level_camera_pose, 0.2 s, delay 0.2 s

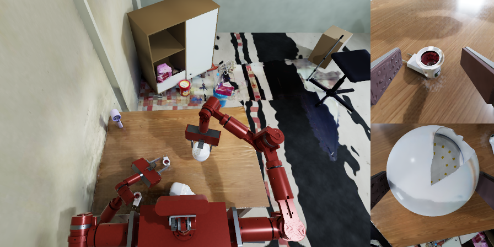R 74 1027 512, 1 100 0, -97 1 26, 91. L -149 1183 487, 59 53 61, 70 5 -72, 64. Camera 1263, -1 84 54, 100 1 0
R518757378501600500403501526091 L463796372559553561570505428064

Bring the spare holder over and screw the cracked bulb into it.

R518757378500600500403500525070 L460789369559576529542502409064
